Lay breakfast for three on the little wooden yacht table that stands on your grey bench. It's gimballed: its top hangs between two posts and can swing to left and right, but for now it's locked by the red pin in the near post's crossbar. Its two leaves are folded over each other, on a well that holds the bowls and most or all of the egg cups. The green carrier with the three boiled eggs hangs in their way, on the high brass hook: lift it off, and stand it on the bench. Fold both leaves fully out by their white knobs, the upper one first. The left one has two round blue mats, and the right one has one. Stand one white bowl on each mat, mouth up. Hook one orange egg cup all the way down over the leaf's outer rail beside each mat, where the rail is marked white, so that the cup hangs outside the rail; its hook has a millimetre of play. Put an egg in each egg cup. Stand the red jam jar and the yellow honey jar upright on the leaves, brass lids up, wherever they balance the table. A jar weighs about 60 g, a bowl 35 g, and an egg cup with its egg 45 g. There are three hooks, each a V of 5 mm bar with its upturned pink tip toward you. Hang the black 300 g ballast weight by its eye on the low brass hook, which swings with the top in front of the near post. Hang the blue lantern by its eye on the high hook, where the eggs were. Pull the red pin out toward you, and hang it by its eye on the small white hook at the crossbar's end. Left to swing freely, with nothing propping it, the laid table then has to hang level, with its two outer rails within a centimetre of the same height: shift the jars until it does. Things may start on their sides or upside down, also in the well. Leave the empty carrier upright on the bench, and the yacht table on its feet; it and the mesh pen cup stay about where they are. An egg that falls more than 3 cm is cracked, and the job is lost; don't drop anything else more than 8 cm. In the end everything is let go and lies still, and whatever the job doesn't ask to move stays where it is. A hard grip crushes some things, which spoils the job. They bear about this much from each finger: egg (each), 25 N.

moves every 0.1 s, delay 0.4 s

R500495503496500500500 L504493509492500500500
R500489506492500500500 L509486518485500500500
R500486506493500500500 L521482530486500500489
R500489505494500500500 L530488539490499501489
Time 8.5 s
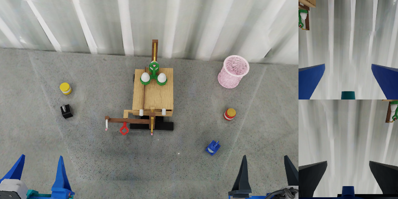C565 R563627277501498600400503501084 L443635279505506600400506504084

R500495503496500500500 L534498542490498501494
R500498501 L534495544492498500500
L536494546492498499490
L538497546490499499490
L538499545490499499494
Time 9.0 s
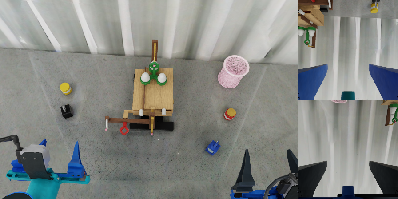C565 R563623279501508600400503501084 L453638289507533594400504506074

L538502544489499500500
L538503544488499500490
L538504544488499501490
L538506542487500501494
L538506542487500501500
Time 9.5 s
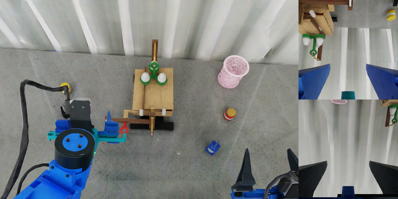C565 R563623279501509600400503501084 L469640307505549587400504504064

L538506542487500500489
L539508541486500501489
L538509538486500501493
L536510535486500501500
L526508525489500501500
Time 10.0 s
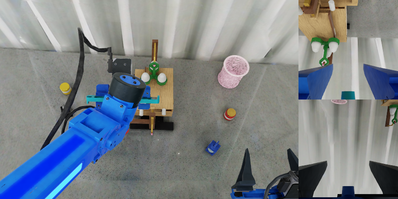C565 R563623279501509600400503501084 L489645329504568573400502503052

L517507516492501501500
L509503508496501501500
L505501503
L502500502
L503499503
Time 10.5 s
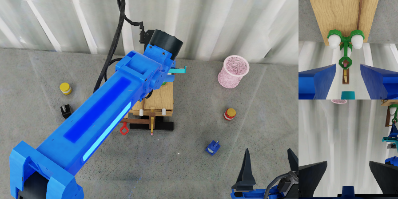C565 R563623279501509600400503501084 L504649345503581559400501503043

L503499503
L503499503
L502499502
L501499502
hold
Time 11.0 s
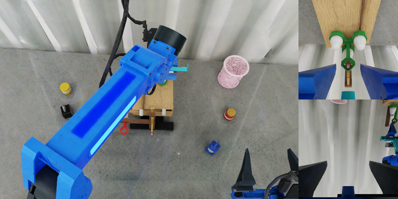C565 R563623279501509600400503501084 L505650346502582557400500503043

hold
hold
hold
L499506504499499500500
L498511507
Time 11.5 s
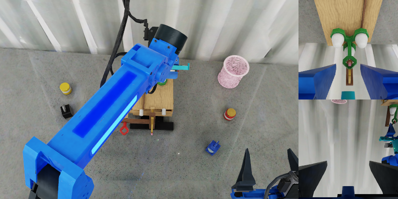C565 R563623279501509600400503501084 L506649347503582557400501504043

L497514508
L498512508
L500505506
L501501504
L501498502501500499460
L500499501500500499460
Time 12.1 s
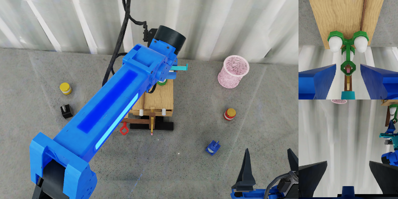C565 R563623279501509600400503501084 L505653349501583556400500503043

L500500501500500500472
L500500501500500500473
L500499501500500500473
L500500501500500500474
hold
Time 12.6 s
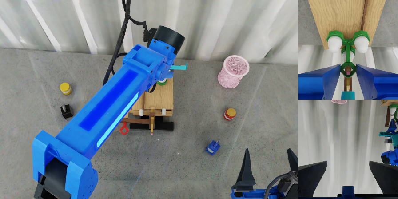C565 R563623279501509600400503501084 L506654350502583556400501502028

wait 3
L500496499
L500493497
L500493494
L500492491
L501493488
L501494487
L500490482
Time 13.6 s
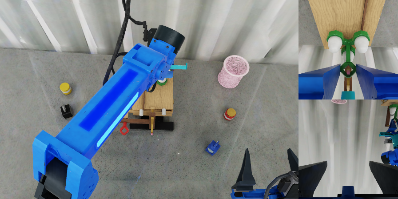C565 R563623279501509600400503501084 L506654350502583556400501502028

L498485479
L481485476
L465489475
L451493477
L447495479
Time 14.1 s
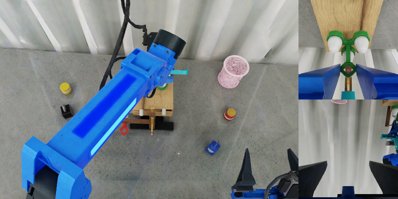C565 R563623279501509600400503501084 L505651343502583555400501503028

L448495478
L449495477
L451500476
L451504475
L456515474
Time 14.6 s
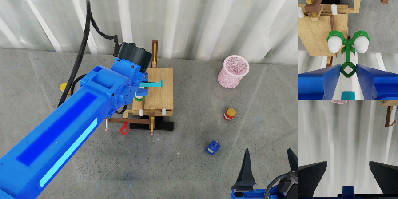C565 R563623279501509600400503501084 L486648332501583555400501501028

L460523473
L469533473
L475538474
L481542476
L482543477
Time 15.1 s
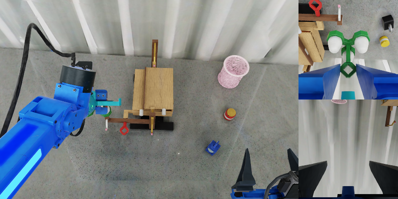C565 R563623279501509600400503501084 L461652320501583555400501501028

L483540479
L484539479
L490528487
L496519495
L500509501
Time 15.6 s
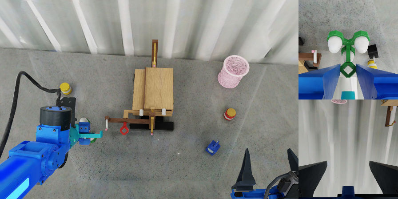C565 R563623279501509600400503501084 L449674306501584554400501501027

L501506500
L501502499
hold
L501499498
L501500498
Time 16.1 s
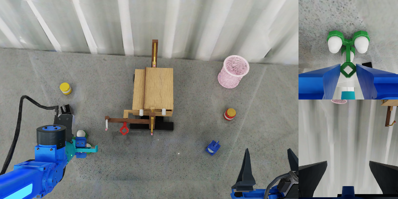C565 R563623279501509600400503501084 L445686302502583556400501501027

L501500497
L501499498
hold
hold
hold
hold
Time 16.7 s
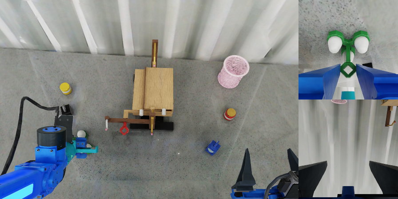C565 R563623279501509600400503501084 L445686302502583556400501502027

L500501499499500500517
L500501500499500500517
L500500500499500500514
hold
hold
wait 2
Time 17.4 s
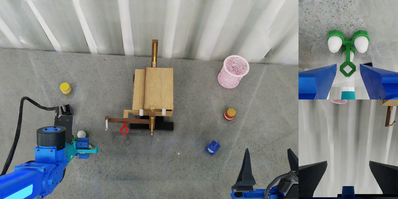C565 R563623279501509600400503501084 L445686301502583556400501502041

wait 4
R492508507495500502494 L500495496
R483516514491499504494 L500489492
R475525522486499507488 L500489491
R470529527484500509491 L500493490
R467530529483500510486 L500497492
R466530529483500510490 L500500495
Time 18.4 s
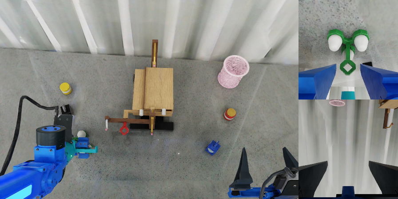C565 R560625281499514599400503498081 L445684301502583556400501502043

R466529529483500511486 L500502497
R465531529482499511490 L500502497
R463532529482499511486 L500502497
R461534528481498511490 L500502497
R462535527480498510486
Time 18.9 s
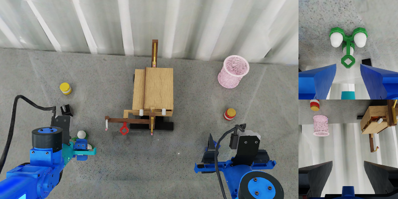C565 R546640292493540591400492495062 L445681299502583556400501502043

R463537526479498510490
R464537523480498509483
R465536521480498508488
R474529515484498506493
R483522508488499505500
